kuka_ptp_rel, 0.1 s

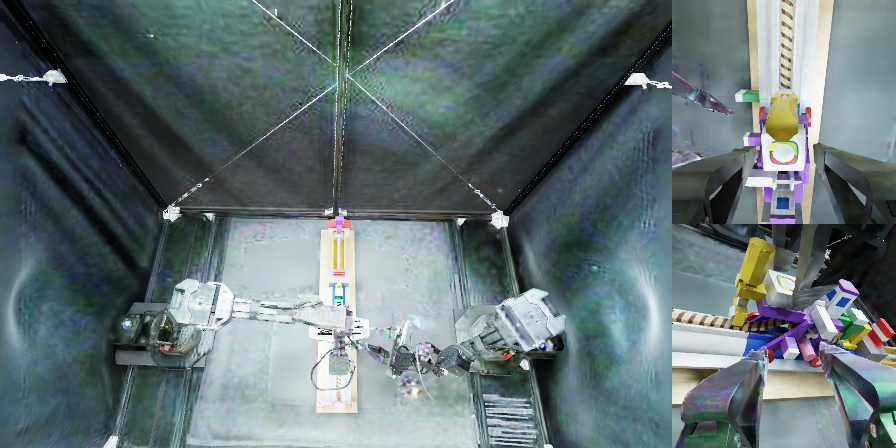R joints 26 5 62 51 -65 -45, -20 -95 131, 31 92 -21, 87 -19 46, 38. L joints -3 24 -20 1 83 84, -8 -11 151, 1 -2 -100, -4 100 -2, 48. Camera -208 17 1216, 45 -1 -89, 2 -100 2

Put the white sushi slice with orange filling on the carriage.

R: GRIP(38.1)
L: PTP_REL {A1 0.01, A2 0.02, A3 -0.25, A4 0.02, A5 0.18, A6 0.01}
L: GRIP(50.5)
